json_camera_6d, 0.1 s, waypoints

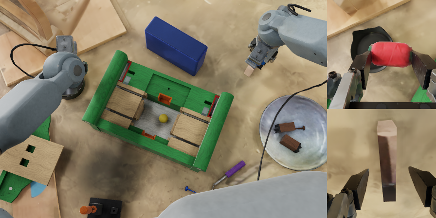R 350 -193 1227, 12 10 99, -80 -58 16, 55. L -297 -137 1114, -18 -15 97, 98 -6 17, 48. Camera 1221, 0 -27 -96
{"right": {"position": [0.350, -0.193, 1.227], "rotation": [-0.589, 0.808, -0.008, -0.798, -0.581, 0.159], "gripper": 0.055}, "left": {"position": [-0.297, -0.137, 1.114], "rotation": [-0.029, -0.987, -0.157, 0.983, -0.057, 0.173], "gripper": 0.048}}

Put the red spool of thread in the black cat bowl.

{"right": {"position": [0.351, -0.193, 1.227], "rotation": [-0.591, 0.806, -0.005, -0.797, -0.583, 0.159], "gripper": 0.056}, "left": {"position": [-0.364, -0.132, 1.203], "rotation": [-0.095, -0.984, -0.148, 0.972, -0.124, 0.202], "gripper": 0.036}}
